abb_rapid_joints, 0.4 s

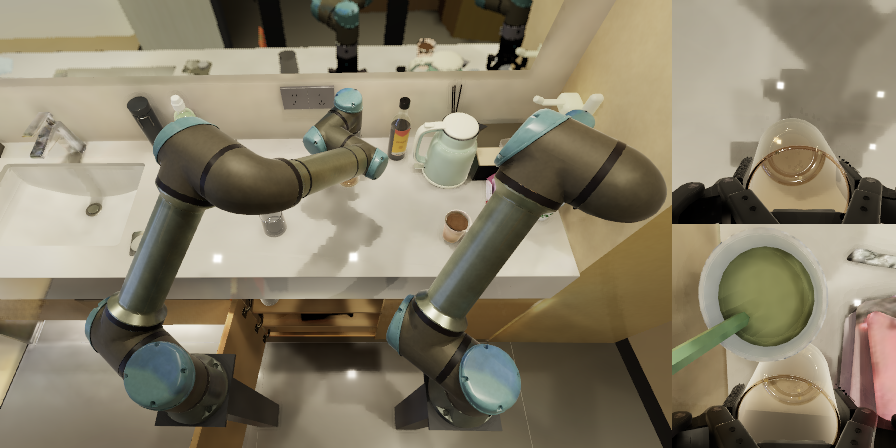R joints 51 -49 93 -146 -90 -40, 629 -654 61, 14 -11 -98, -1 99 -12, 76. L joints 52 -40 73 -127 -88 -42, 688 -53 58, 6 0 -100, -9 100 0, 73. Camera -114 -45 1078, 50 3 -87, 1 -100 -2
T_ROB_R: MoveAbsJ [50.8,-48.6,93.5,-146.0,-90.4,-39.7], vmax, fine, tool0;
T_ROB_R: g_MoveTo 75.6;
T_ROB_L: MoveAbsJ [51.8,-39.6,73.1,-126.6,-88.4,-42.5], vmax, fine, tool0;
T_ROB_L: g_MoveTo 73.1;

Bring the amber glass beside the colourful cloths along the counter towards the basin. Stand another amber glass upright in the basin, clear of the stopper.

T_ROB_R: MoveAbsJ [51.0,-52.0,93.1,-142.3,-90.4,-39.5], vmax, fine, tool0;
T_ROB_R: g_MoveTo 35.6;
T_ROB_L: MoveAbsJ [52.3,-42.3,73.6,-124.1,-88.4,-42.0], vmax, fine, tool0;
T_ROB_L: g_MoveTo 32.9;
